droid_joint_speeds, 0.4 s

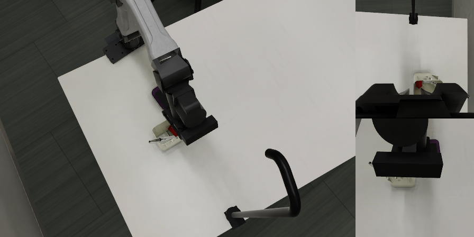R joints -8 99 83 -52 0 -4, 363 -55 121, 38 -5 -92, -8 -100 2, 32. Camera 569 -225 1041, -23 18 -96, 59 81 1

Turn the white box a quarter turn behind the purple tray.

[0.01, -0.01, -0.05, 0.05, 0.01, 0.02, 0.55]
